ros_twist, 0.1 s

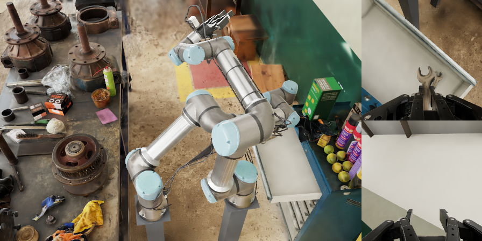R 485 -206 1403, 42 -83 37, -87 -25 43, 56. L 337 -522 753, 0 1 -100, 81 59 0, 15. Camera -790 202 2138, 67 -10 -73, -15 -99 0

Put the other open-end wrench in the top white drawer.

right_twist: {linear: {x: 0.000, y: 0.000, z: 0.000}, angular: {x: 0.00, y: 0.00, z: 0.00}}
right_gripper: {position: 0.056}
left_twist: {linear: {x: 0.035, y: -0.046, z: -0.186}, angular: {x: 0.00, y: 0.00, z: 0.00}}
left_gripper: {position: 0.000}
